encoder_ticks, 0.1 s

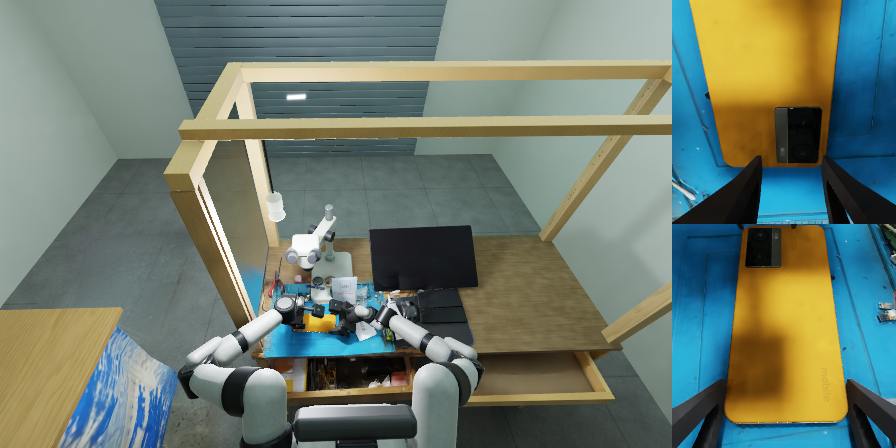R joints -30 33 -54 -90 14 14 -41, 447 31 14, 7 75 -66, 100 -9 0, 75. L joints -35 46 -53 -108 -32 40 -76, 446 167 33, 0 -1 -100, -100 9 0, 38. Camera -107 33 1132, 69 -2 -72, -2 -100 0
1709,2425,1436,1026,2211,2206,1580,75,1650,2569,1449,823,1688,2498,1185,38

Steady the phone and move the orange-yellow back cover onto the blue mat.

1709,2425,1436,1026,2211,2206,1580,64,1656,2565,1446,825,1686,2505,1190,38
